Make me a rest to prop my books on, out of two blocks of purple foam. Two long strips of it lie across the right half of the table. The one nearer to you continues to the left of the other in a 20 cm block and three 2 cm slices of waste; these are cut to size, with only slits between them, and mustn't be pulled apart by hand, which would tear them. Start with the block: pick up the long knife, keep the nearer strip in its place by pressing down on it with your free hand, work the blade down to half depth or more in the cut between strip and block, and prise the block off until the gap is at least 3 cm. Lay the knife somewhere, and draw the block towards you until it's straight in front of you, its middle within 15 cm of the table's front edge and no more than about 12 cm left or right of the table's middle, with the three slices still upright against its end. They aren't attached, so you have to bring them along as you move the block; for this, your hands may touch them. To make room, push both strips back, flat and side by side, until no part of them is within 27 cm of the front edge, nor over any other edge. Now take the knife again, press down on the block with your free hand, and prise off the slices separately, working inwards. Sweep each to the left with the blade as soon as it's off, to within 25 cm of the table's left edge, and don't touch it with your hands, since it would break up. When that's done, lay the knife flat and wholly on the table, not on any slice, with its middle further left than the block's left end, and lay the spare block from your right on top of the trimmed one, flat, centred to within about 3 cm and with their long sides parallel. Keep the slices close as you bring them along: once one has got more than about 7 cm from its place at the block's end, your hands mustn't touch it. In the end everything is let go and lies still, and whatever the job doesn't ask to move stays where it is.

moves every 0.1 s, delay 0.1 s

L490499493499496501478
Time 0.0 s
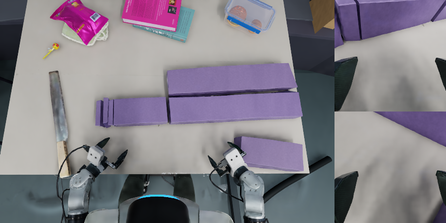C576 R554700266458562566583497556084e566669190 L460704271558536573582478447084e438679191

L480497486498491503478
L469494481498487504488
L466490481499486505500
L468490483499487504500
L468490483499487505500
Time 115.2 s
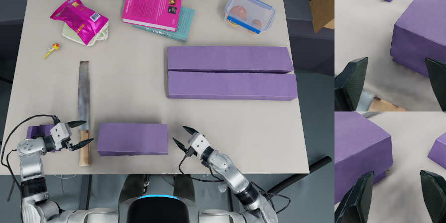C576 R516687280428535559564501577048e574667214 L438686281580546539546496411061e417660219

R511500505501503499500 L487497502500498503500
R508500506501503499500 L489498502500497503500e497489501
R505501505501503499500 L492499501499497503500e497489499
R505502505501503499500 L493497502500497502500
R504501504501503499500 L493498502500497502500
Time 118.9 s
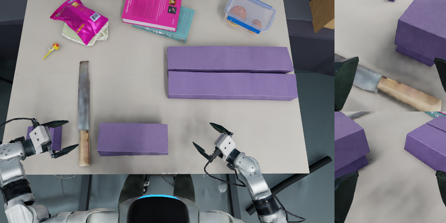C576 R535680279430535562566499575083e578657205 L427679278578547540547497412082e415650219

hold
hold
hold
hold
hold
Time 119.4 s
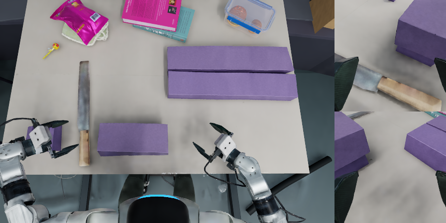C576 R535681279430535562566499575083e578657205 L427679278578547540547497412082e415650219

hold
hold
hold
hold
hold
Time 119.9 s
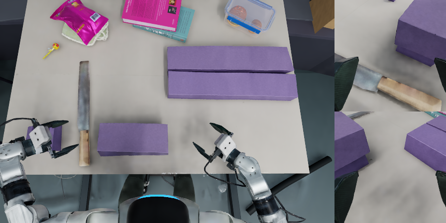C576 R535681279430535562566499575083e578657205 L427679278578547540547497412082e415650219

done
